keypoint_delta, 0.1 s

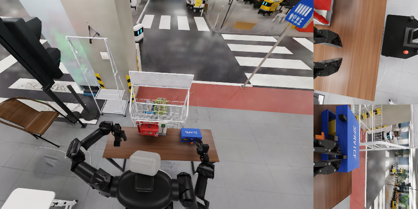R 449 1214 487, 4 38 92, 100 0 -4, 10. L -322 1161 456, 0 100 0, -100 0 -8, 28. Camera 1357, 1 79 62, 100 -1 0

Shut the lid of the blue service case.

R499529490506500500497500500 L500500500495500500504500500
